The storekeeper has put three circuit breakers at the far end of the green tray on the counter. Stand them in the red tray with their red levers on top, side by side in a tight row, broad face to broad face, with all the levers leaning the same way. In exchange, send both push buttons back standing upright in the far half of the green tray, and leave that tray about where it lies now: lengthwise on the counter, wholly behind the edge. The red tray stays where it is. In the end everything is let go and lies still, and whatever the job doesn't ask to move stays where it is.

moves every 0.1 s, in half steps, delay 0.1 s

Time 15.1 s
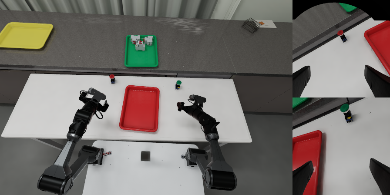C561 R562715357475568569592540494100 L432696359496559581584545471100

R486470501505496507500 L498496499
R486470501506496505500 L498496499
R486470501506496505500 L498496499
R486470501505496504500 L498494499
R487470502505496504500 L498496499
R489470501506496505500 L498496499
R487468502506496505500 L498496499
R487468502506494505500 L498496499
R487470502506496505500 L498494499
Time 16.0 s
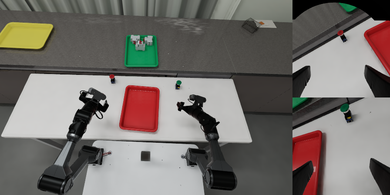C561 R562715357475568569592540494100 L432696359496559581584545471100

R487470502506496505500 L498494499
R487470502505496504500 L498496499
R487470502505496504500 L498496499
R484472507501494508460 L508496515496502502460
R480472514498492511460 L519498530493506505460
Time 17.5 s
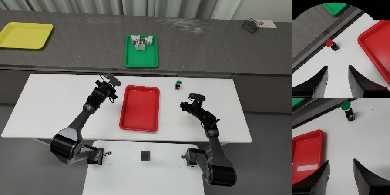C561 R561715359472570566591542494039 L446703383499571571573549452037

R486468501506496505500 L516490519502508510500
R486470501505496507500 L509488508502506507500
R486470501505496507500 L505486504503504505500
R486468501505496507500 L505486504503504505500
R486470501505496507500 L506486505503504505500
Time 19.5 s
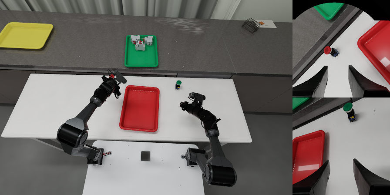C561 R561714359471569566590543495039 L451704389498571570566553447037

R490478499 L498490499
R491480498 L498492499
R493482499 L498492499
R493482499 L498492499
R493482499 L498492499
R493482499 L498492499
R493482499 L500492497
R496486499 L498494499
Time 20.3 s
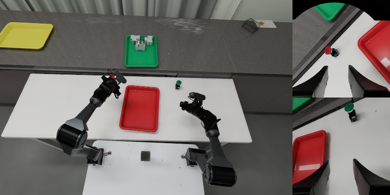C561 R560713359470568566590544496039 L451703389498571570566554448037

R496490499
R498496499
hold
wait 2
R495500509493498505500 L510504516500504506500
R490502518489496509500 L522512532501508511500
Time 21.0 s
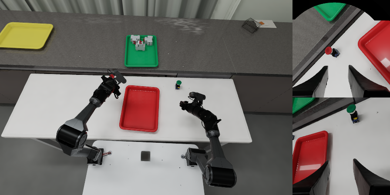C561 R559711359469568567590544497039 L451702389498570571566554448037

R482506530484492515500 L537522553501512517500
R478512534482490518500 L545534565500516521500
R480512530483490517500 L540532558499514520500
R477512533482490518500 L543528561502516523500
R476510534482488521500 L543526563505518522500
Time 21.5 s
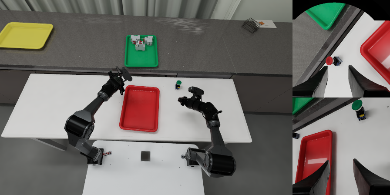C561 R556712367457571557584554496039 L459707402496570572552563442037

R473508535483488523500 L542526562505518522500
R474506528486488522500 L537522553506518521500
R476504522489488519500 L532514543506516518500
R477502515490490518500 L527508536505512515500
R478500510491490516500 L522504530505510512500
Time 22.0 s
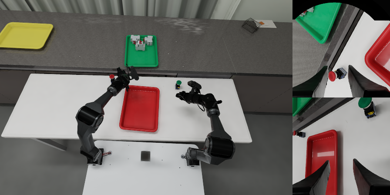C561 R554714374448570550579562496039 L465712411495568573538569438037

R479498506493492515500 L517500523505508510500
R481496497495492512500 L510498513505506507500
R483496496495492512500 L506496511503504505500
R483494496495492512500 L508494512503506505500
R481494497495492512500 L511494515505506507500
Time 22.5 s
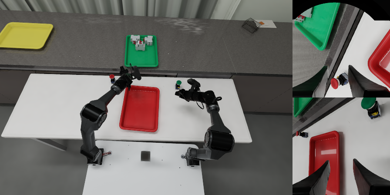C561 R553715377444568547576565496039 L468714415495567574532571438037

R479494497495492512500 L511496515505506507500
R480492496497492513500 L511496512506504505500
R481492492495494512500 L506492508505504504500
R484490488497494510500 L505488504
R483490486498494509500 L502486501
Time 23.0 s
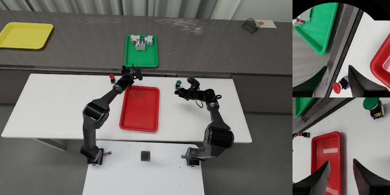C561 R552715379442567546574567496039 L469715417495566575528573437037

R483490486498494509500 L500488500
R483490486498494509500 L500488500
R485492484496494507500 L500488500
R485492484496494507500 L500488500
R485490484496494507500 L500488500
R485490484496494507500 L500488500
R485492484496494507500 L500490500
R485492484496496507500 L500490500
R485492484496496507500 L500492500
R485492484496496507500 L498492499
R485492484496496507500 L498492499
R485492484496496507500 L498492499
R486492485498496506500 L498492499
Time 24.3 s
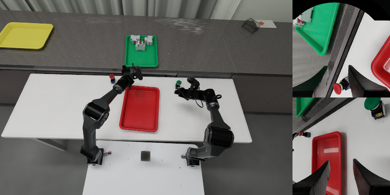C561 R552715379441567545574568496039 L470715417495566575528573438037

R489494488498496506500 L498492499
R492496491 L498492499
R495498493 L498492499
R497498495 L498492499
R497498495 L498494499
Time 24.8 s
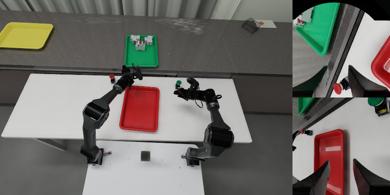C561 R551714378439566544572569497039 L470715417495566575528573438037

R498498496
R498498496
R498498496
R498498496
R498498496
R497498497
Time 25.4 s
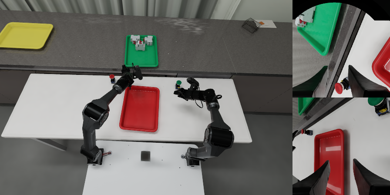C561 R551714378439566543572569497039 L470714417495565576528574438037

hold
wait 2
R492502512499498507500 L511506512502504504500
R487502528497494516500 L520510525503508508500
R476506553496490526500 L537516545507514516500
R470506572495486533500 L551526560509520521500
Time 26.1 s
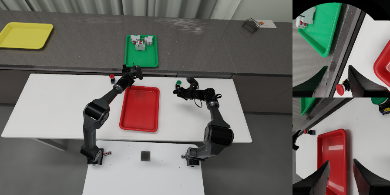C561 R549714381433562541567574497039 L472714420495564577523576439037

R476504559498490527500 L542524549507516519500
R473502550502492523500 L536520541505514515500
R471498543504492520500 L530512536505510512500
R466496542504492520500 L527508536506510511500
R467494535504492517500 L524506531506508508500
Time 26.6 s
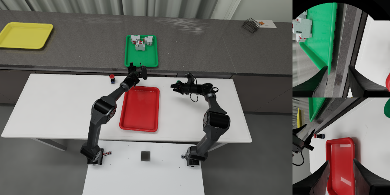C561 R545718394423550539553584496039 L479720429497560580507580440037

R468492525504492514500 L519504524505506507500
R470490516504492511500 L516500521505504504500
R472488511505492510500 L514496517505504504500
R474486506505492507500 L511496515505504504500
R472484505505492507500 L510496513
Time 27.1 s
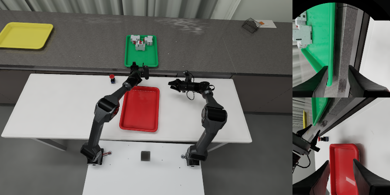C561 R542720399420547538549587496039 L481722433498559581503581441037

R472484505505492507500 L510496513
R474484506505494507500 L510494513503502503500
R477484502506494505500 L508492509
R483482498507494504500 L503492505
R487480497506494502500 L502492501
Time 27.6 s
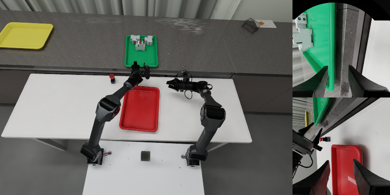C561 R539720400419545538547588497039 L483722435498558581500581442037

R490482497506494502500 L502492501
R490482497506494502500 L502492501
R488482495504494501500 L502492501
R490482494506494502500 L500494500
R490480494506494502500 L500494500
R490482494504494501500 L500496500
R490482494503494503500 L500494500
R490482494503496503500 L500494500
R490482494503496503500 L498496499
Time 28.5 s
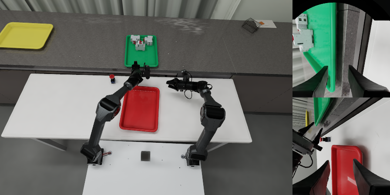C561 R539720401419545538547588498039 L483722435498557582500582443037

R490482494503494503500 L498496499
R490482494503494503500
R490482494503496503500
R488482492503496503500
R488482492503494503500
R488482492503494503500
R488482492503496503500
R488482492503496503500
R488482492503494503500
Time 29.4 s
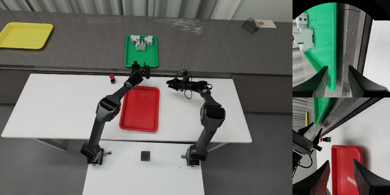C561 R539720401419545538547588498039 L483721435498558582500582442037

R488482492503494503500
R487486494503494503500 L501500511
R484488494502494501500 L502502523
R484486494502494501500 L501504533
R484484494 L497506531499502502500
R488484495 L495506527
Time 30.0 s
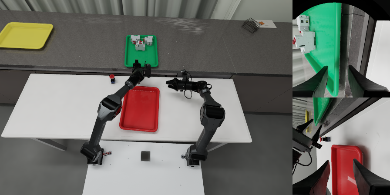C561 R538720401419545537547588497039 L485722439499558582500582442037

R490484494 L489504525
R490484494 L490500523
R490484494 L490498523
R490484494 L492496522
R490484494 L492494519
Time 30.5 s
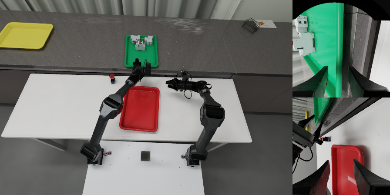C561 R538720401418545537547588497039 L485723443499559581499581441037

R491486495 L492494519
R494488495 L493492515
R497490495 L492492512
R497490495 L493492508
R497490495 L492492506
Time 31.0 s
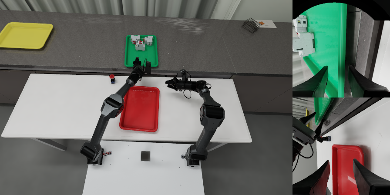C561 R538720401418544537547588498039 L485723444499559581498581441037

R497490495 L492492506
R497490495 L492492506
R497490495 L492492506
R497492495 L495492506
R497494497 L496492505
L499492504
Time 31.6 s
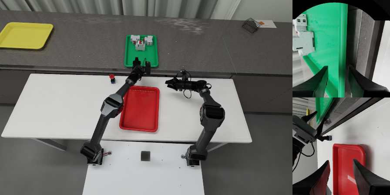C561 R537719400418544536547588499039 L484723444498559581499581441037

L502492504
L502492504
L502492504
L502492504
L502492504
L500492503
L503492503
L503492503
L502492501
L503496500503502500463
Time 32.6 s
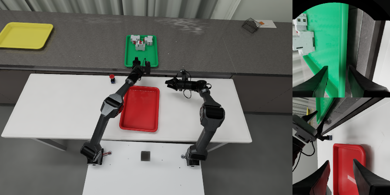C561 R537719400418544536547588499039 L484723445498559581499581441030

L501498498503502500463
L503498497503500497478
L504492498504502498489
L504492498503502500489
L501492498504502501489
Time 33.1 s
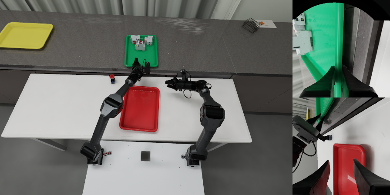C561 R537719400418544536547588499039 L484725444498559581500581441012

L501478498
L501464498
L501456493
L499448489
L499454480
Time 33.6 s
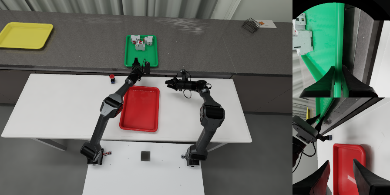C561 R537719400418544536547588499039 L483724444499560580500580440012

L498458472
L499466462
L502474457
L504478453
L505482449504502501490
